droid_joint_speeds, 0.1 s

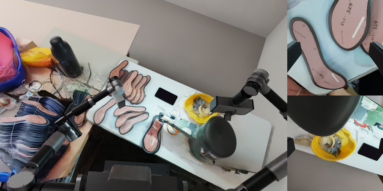R joints -158 -38 2 103 -72 106 -123, 391 -395 426, 1 0 -100, 4 100 0, 82. L joints -132 -92 145 -81 -36 109 -1, 531 147 124, -4 3 -100, -85 -53 2, 64. Camera 67 -25 1356, 39 1 -92, 6 -100 2

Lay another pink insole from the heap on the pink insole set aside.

[0.00, 0.00, 0.00, 0.00, 0.00, 0.00, 0.00, 0.00, -0.15, -0.28, 0.14, 0.15, -0.09, -0.31, 0.67, 0.22]
